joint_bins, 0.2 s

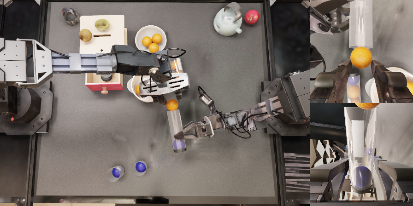R joints 16 24 62 1 -80 81, -107 -65 95, -23 97 -10, 16 -6 -98, 41. L joints 7 23 -2 -17 55 -80, 7 -47 101, -22 -30 -93, -14 95 -27, 36. Camera -155 9 943, 18 0 -98, 0 -100 0

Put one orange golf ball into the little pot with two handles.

129 128 128 129 128 128 0 129 129 123 139 139 101 0
